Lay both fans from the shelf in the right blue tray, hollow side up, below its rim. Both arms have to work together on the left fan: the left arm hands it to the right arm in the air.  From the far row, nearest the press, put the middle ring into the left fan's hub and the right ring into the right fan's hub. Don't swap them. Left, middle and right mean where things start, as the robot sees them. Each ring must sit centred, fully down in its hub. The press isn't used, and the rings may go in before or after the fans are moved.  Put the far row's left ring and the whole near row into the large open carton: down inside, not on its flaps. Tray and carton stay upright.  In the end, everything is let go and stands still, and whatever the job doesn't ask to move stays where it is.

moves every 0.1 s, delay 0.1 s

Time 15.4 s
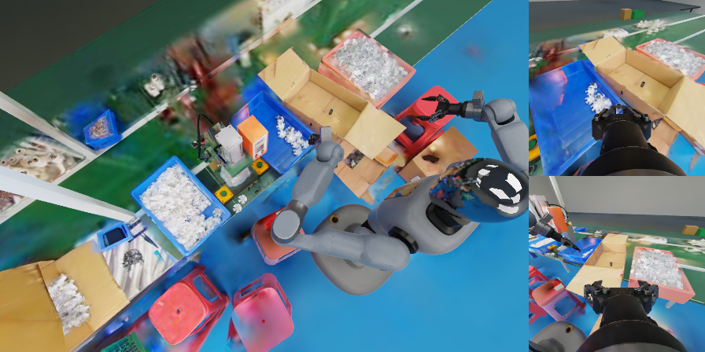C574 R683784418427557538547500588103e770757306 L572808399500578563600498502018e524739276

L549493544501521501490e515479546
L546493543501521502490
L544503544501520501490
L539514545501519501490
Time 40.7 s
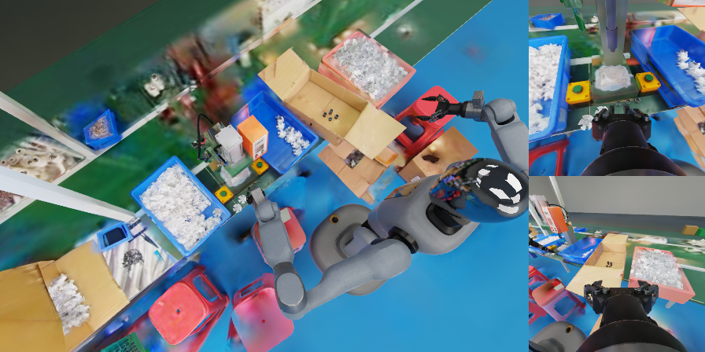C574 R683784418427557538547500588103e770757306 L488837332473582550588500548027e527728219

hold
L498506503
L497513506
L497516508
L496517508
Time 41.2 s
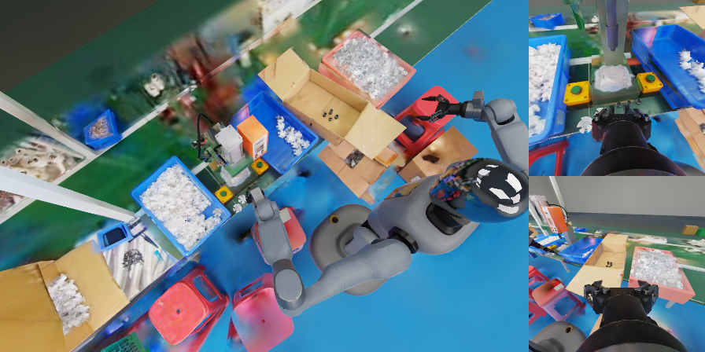C574 R683784418427557538547500588103e770757306 L487840334472582550588500548027e526729222

L495515506
L496513505
L498508502500500499473
L501504500500500499473
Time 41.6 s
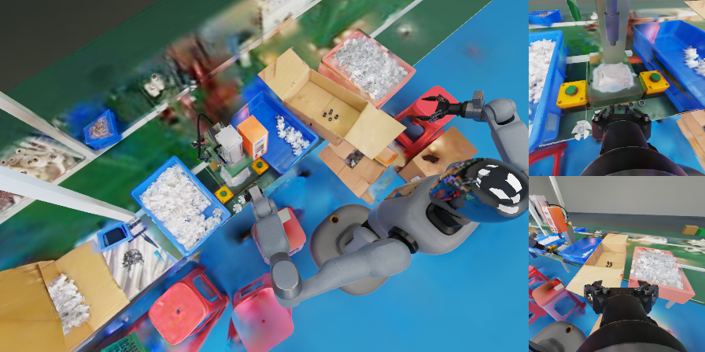C574 R683784418427557538547500588103e770757306 L485845337473582550588500548018e524730227

L501501500500500500483
L501501500500500500483
L502501500500500500483
L502501500
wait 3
L503490499
L505478499
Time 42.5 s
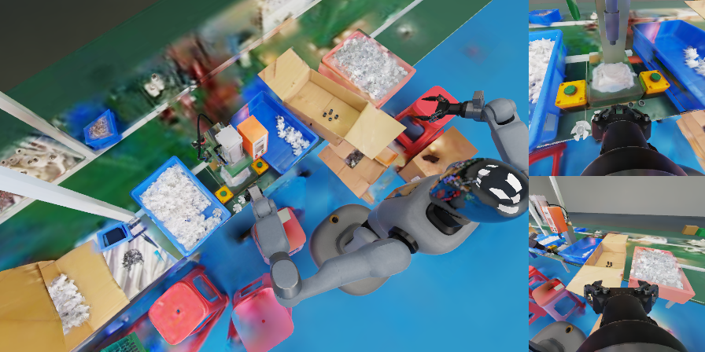C574 R683784418427557538547500588103e770757306 L486845336473582550588500548018e524729226

L514462509501503500490
L525453519501507500490
L535452530501511500490
L540456534501512501490
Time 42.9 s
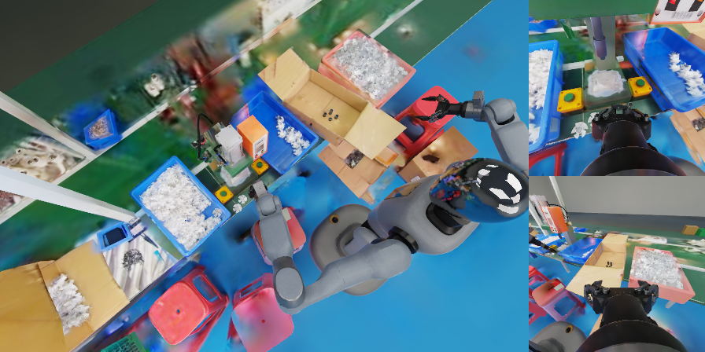C574 R683784418427557538547500588103e770757306 L495829341477583551591500540018e526726223

L545460536501513501490
L547463537501513500490
L548470538501513500490
L550476539501513501490
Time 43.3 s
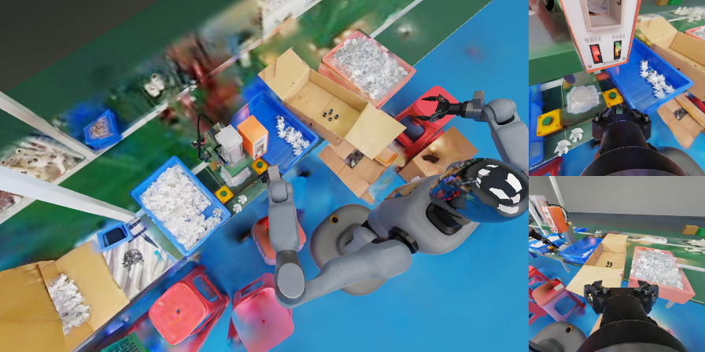C574 R683784418427557538547500588103e770757306 L515815356487582555597500523018e524721230

L553486539500513500490
L553491540500513500490
L552494539500513500490
L552495538500512500490
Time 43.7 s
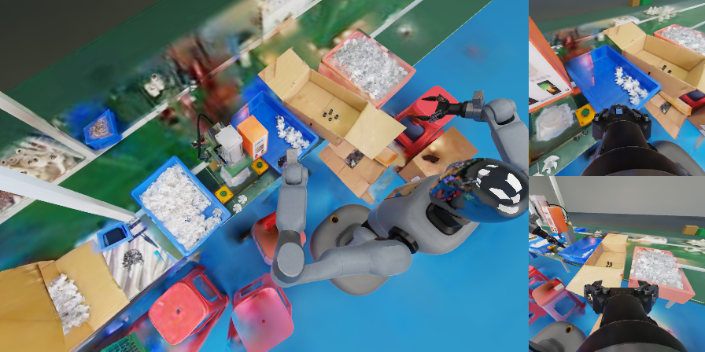C574 R683784418427557538547500588103e770757306 L538812372498583556600500504018e523716246

L551495539500512500490
L551495539500512501490e507486552
L550495539501512500490e511484553
L550494540501512501490
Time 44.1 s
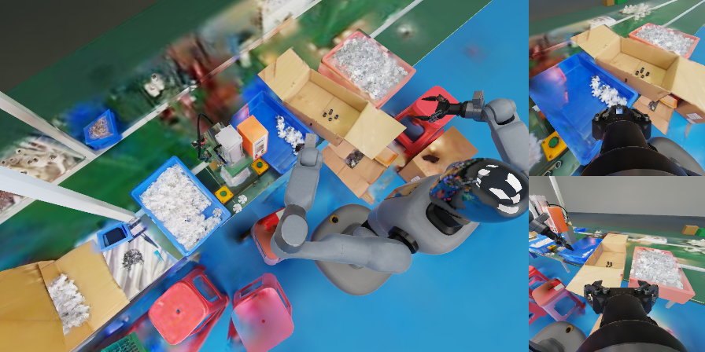C574 R683784418427557538547500588103e770757306 L561810387509583556599499485018e525713267

L547495539500511501490
L550494540500512500490
L549496540500511500490
L548496541500511500490e528492551
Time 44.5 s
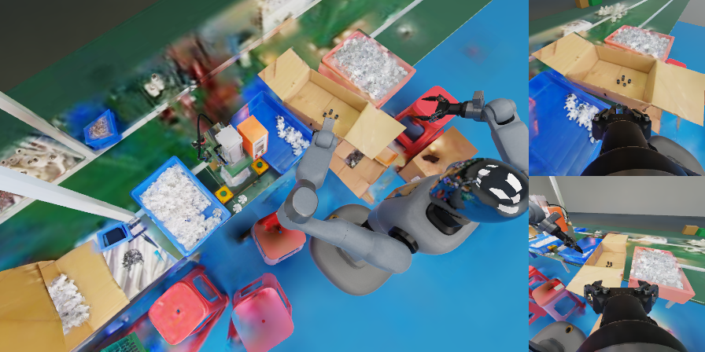C574 R683784418427557538547500588103e770757306 L583809403518583553595499468018e533711288

L545507542500511500490e531498551
L537517544501509501490
L526537539501504501490
L517549535
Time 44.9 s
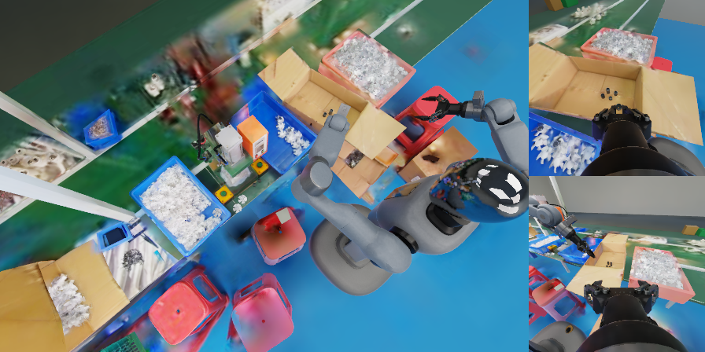C574 R683784418427557538547500588103e770757306 L602816419526583550589499455018e544715308

L509552528
L507547526
L503536521e513537515
L501527516e509532509
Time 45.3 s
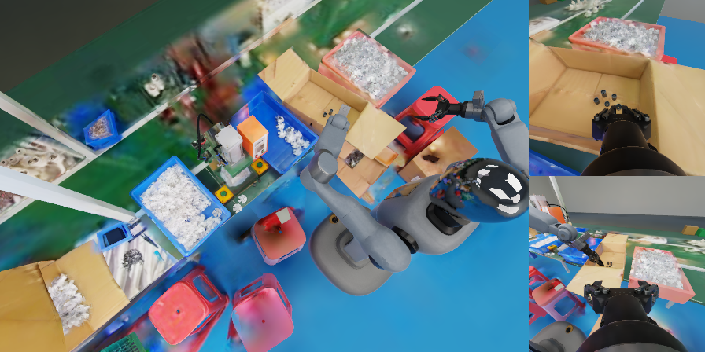C574 R683784418427557538547500588103e770757306 L607835428525583550589500455018e552728318

L501518512
L502515510
L500508507500500500514
L499502503500499500510
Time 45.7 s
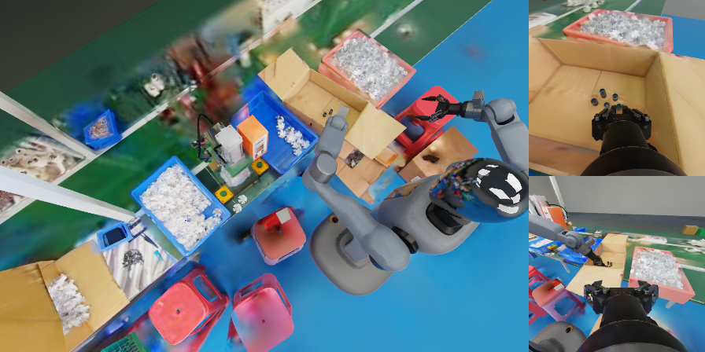C574 R683784418427557538547500588103e770757306 L608844432525583550590499456019e554738321

L499498502501500500507
hold
L498499501
L498498501
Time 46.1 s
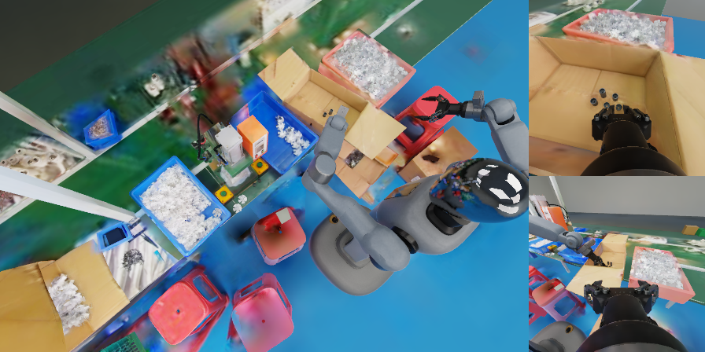C574 R683784418427557538547500588103e770757306 L608843432525583550590499455027e554740320

L498498501
L499499501
hold
hold
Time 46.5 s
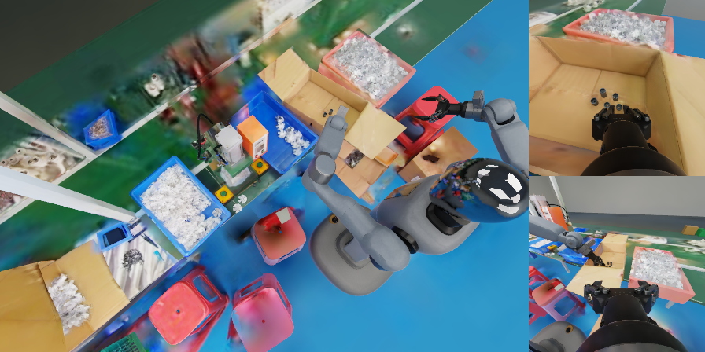C574 R683784418427557538547500588103e770757306 L608843432525583550590500456027e553739319

L498489497
L496480492
L492464485
L492454478
L489445474
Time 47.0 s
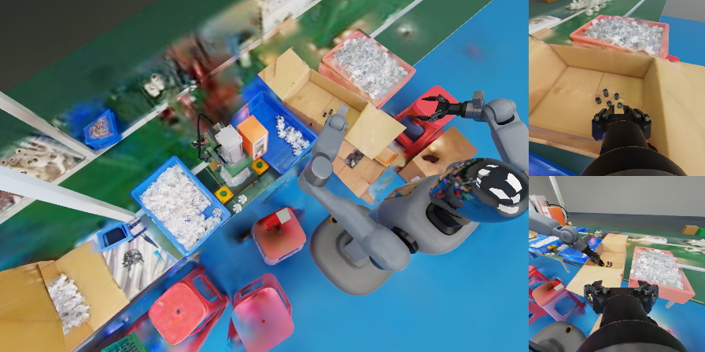C574 R683784418427557538547500588103e770757306 L603830427525583550590500456027e547731313

L489444470
L477455463500495500500
L468466458501489500500
L461488453500484500500e476478453
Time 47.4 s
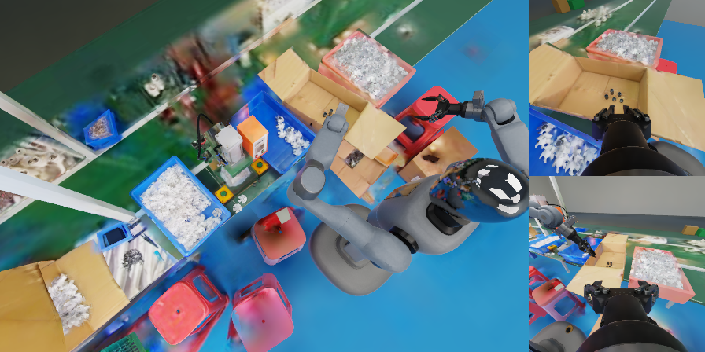C574 R683784418427557538547500588103e770757306 L591811413519582554594500465027e536719298

L459499454501482500500e480483456
L455507452500482501500
L454509452500481500500
L455508454501481500500
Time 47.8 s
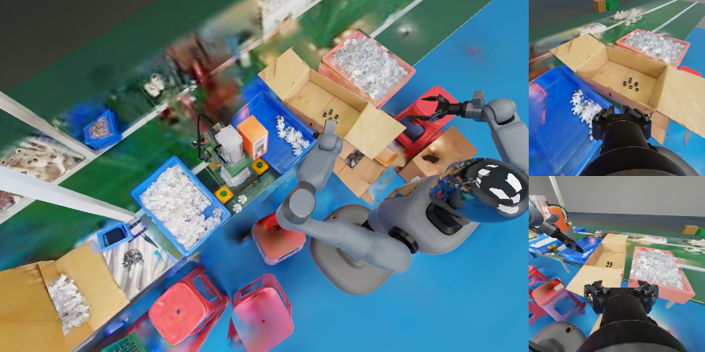C574 R683784418427557538547500588103e770757306 L571810396502581559600501494027e527715278

L454508454501481500500
L454507455501481500500
L454507455501481500500
L453507455501481500500e494519452
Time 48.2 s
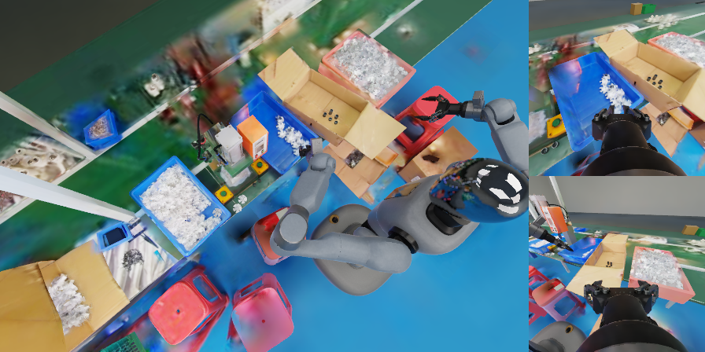C574 R683784418427557538547500588103e770757306 L549813378484579559597502523027e522718259

L453507455500481500500e496522452
L454509456501480499500
L454507458502480499500
L453511456501480499500
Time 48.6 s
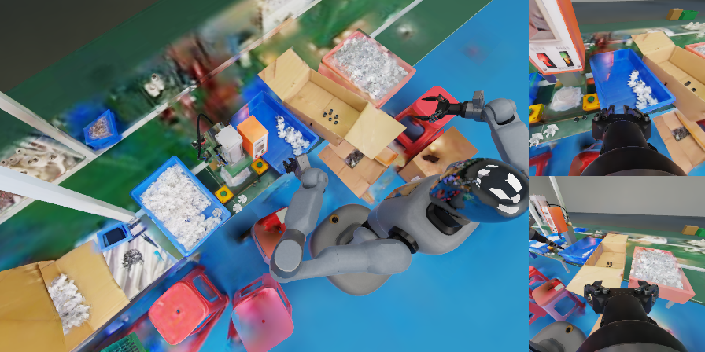C574 R683784418427557538547500588103e770757306 L527814360467577554586501551027e522725240

L452514456501480499500e505518465
L456524462500481500500e504521477
L459531469501481500500
L473539482500490499500
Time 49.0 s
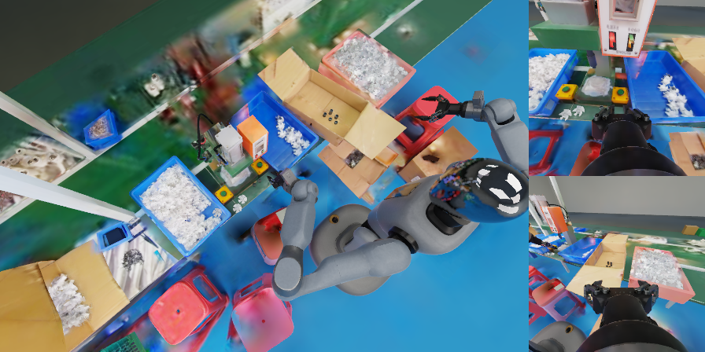C574 R683784418427557538547500588103e770757306 L508822345453576545568499573027e523731231

L481543491499497500500
L491537497
L496527499
L498514500e500510503
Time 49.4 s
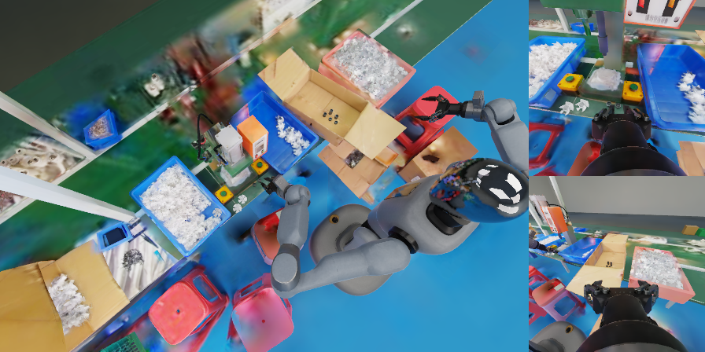C574 R683784418427557538547500588103e770757306 L503835344452576543566499575027e522735233

L499506498e501507498
L500502498
L500502498
L500502498
